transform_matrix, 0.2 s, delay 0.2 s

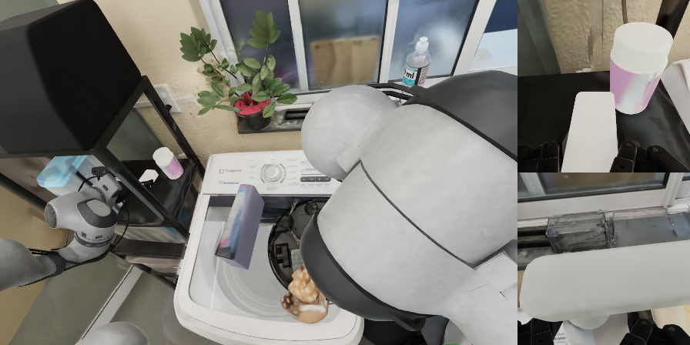R 589 -217 353, 67 -27 -69, -42 -90 -5, 69. L 702 492 283, 70 -35 -63, -43 -90 1, 49. Camera -18 -19 998, 65 8 -76, -16 -96 -23
right matrix: 0.607 -0.423 0.673 0.589 -0.326 -0.905 -0.274 -0.217 0.724 -0.053 -0.687 0.353; gripper: 0.069
left matrix: 0.570 -0.435 0.697 0.702 -0.264 -0.900 -0.345 0.492 0.778 0.013 -0.628 0.283; gripper: 0.049

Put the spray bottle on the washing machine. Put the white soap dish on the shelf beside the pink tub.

right matrix: 0.616 -0.286 0.734 0.601 -0.234 -0.956 -0.177 -0.126 0.752 -0.062 -0.656 0.360; gripper: 0.029
left matrix: 0.547 -0.341 0.765 0.772 -0.193 -0.940 -0.281 0.496 0.814 0.006 -0.580 0.253; gripper: 0.009
